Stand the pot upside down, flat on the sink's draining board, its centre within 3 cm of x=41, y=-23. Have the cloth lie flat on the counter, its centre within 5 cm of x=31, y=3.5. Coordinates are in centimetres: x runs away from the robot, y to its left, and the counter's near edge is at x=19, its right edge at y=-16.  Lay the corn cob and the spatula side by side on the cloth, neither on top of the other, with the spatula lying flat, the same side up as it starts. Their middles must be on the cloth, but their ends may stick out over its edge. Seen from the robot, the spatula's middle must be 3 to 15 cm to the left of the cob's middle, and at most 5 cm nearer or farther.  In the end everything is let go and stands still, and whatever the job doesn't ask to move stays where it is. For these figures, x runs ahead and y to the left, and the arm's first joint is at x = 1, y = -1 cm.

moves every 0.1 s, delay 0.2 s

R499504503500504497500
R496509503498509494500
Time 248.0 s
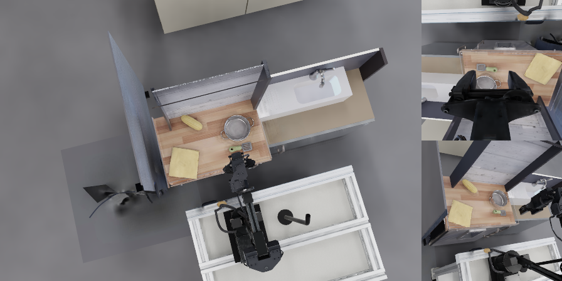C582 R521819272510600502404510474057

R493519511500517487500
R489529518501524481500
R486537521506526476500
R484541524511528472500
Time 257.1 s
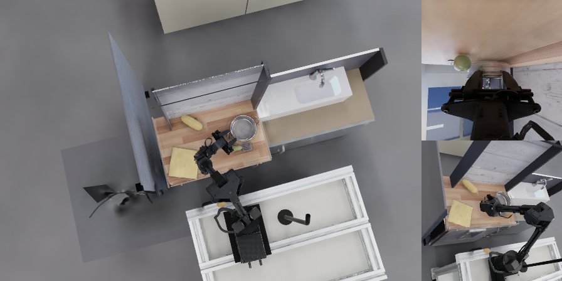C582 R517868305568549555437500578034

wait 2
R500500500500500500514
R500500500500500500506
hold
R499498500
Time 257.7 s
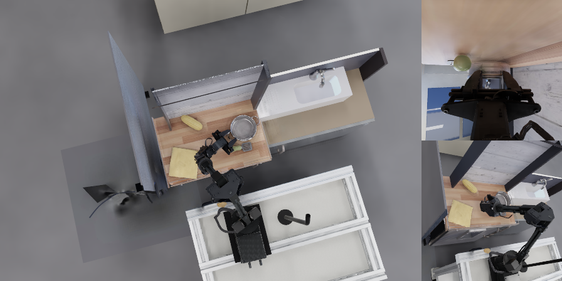C582 R517869305567549555437500577039

R498498500
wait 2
R499501501500502500500
R501502502500504500500
R502503501499504500500
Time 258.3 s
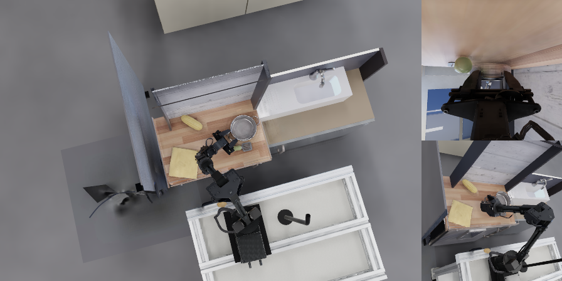C582 R518869305567550554437500578040

R503502502500505500500
R503500502500504500460
R502500501500503500460
R502499500501502500465
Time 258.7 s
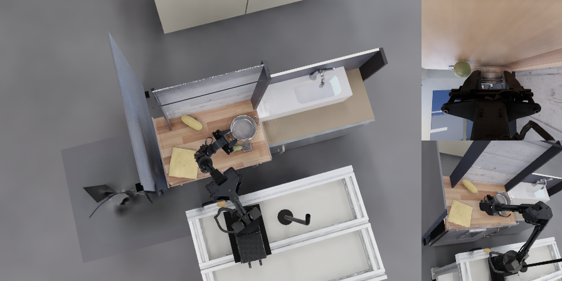C582 R518871305569551551440500580038

R502499500500501500465
R502500500500501499465
R502499500
hold
hold
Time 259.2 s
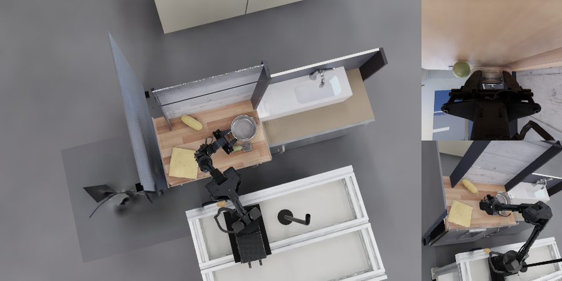C582 R518871306570551551441500581037

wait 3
R501486497
R502472493
R505466491489491505490
R509466489478482509490
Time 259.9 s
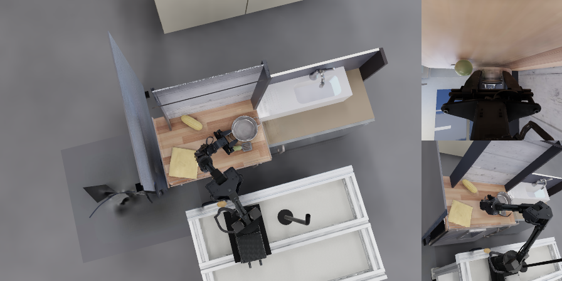C582 R519869305571551549443501582037

R514472491479477512490
R515478494483474512490
R517483493488471509490
R518485494493468507490
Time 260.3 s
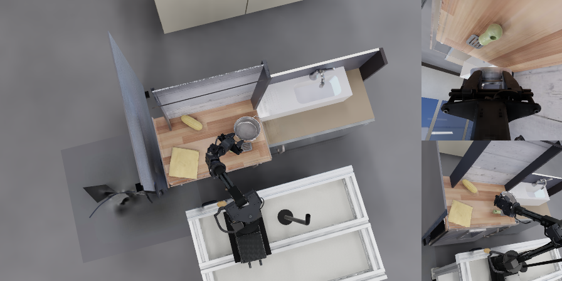C582 R523858300553570547421519559037

R519486493499467501490
R520484494505466497490
R520486494509467491490
R522486496514471487490
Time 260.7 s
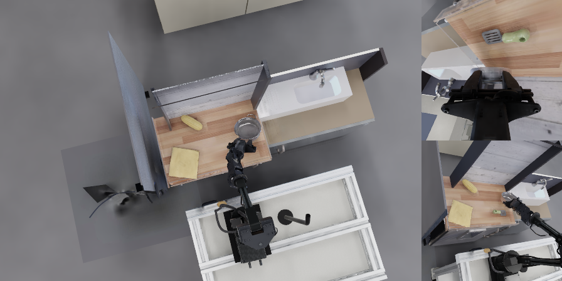C582 R529854298523579557403523508036

R521489497514472480490
R521490498515475476490
R520493499515476469490
R521495500515482467490
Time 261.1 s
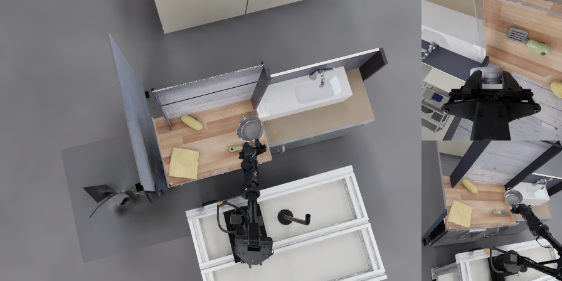C582 R535850297509568573412540475036

R521497502513484463490
R521500504511486461490
R520503506508489459490
R519506506505492458490
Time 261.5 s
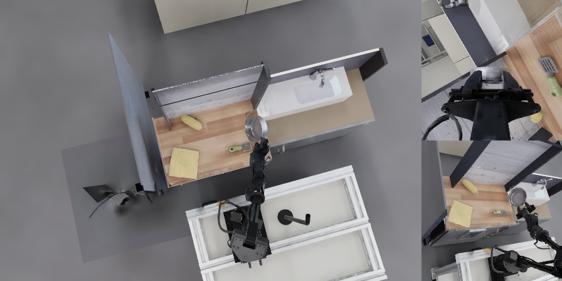C582 R542846297510545589458583463036

R517507508502494458490
R516508509501496458490
R515508511500497457490
R514507514499498456490
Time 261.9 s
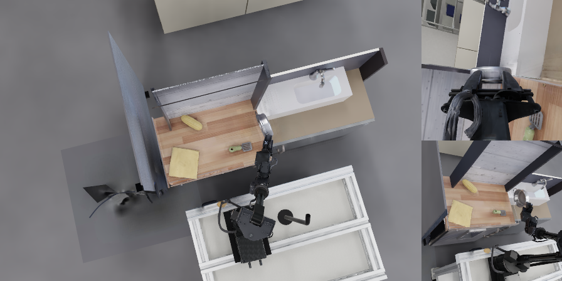C582 R550848301520524595531590470036

R514507520499497456490
R512509524498496455490
R509514538499491459490
R506517550499486464490
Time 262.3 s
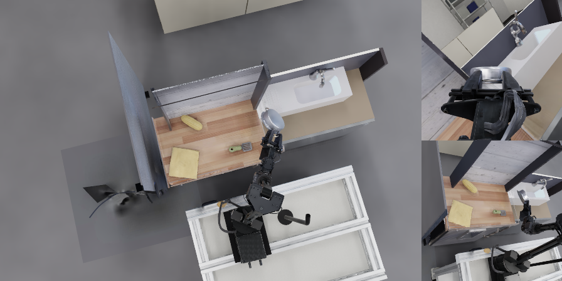C582 R556850307526509596583550473036

R506519546502479473490
R506521536504475482490
R512520518504478491490
R513519505503481497490
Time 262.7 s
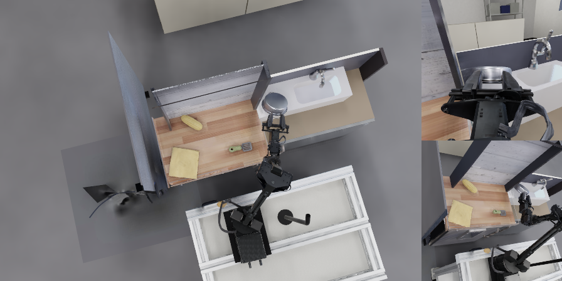C582 R558856324508500600599509492036

R509520496501490500490
R504523493
R500524494
R499527493
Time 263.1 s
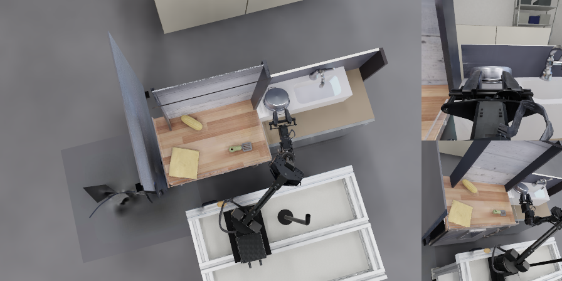C582 R562861329482491598598497518036

R498528494
R497526495
R497518496498499500521
R497511497498499501521
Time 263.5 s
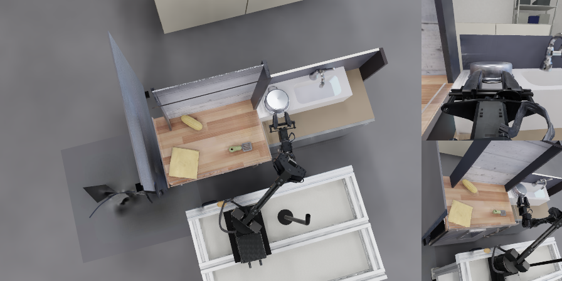C582 R563869327482490598598498518036

R497506498498499501517
R498501500
R497500500
R498500499
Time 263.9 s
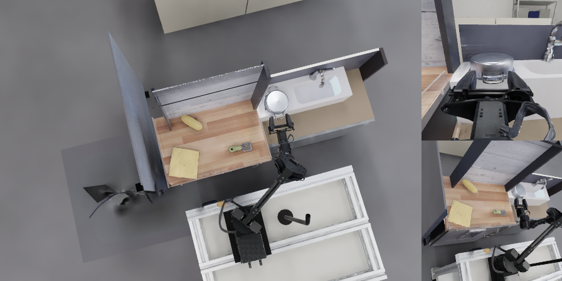C582 R563873326483493598599500517056

R498500500
hold
hold
hold
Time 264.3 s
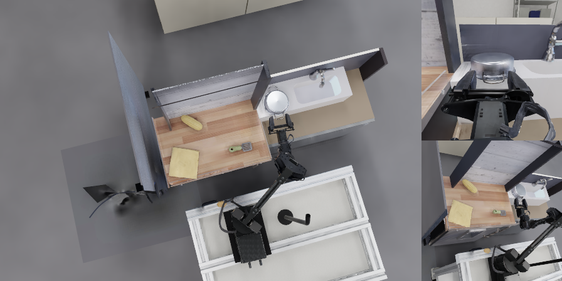C582 R563873326482493598598500518056

hold
R502490495498503499500
R504480492497506499500
R503466493493515506500
R501456495489524514500
R488456496488524523489
R472460499488521529489
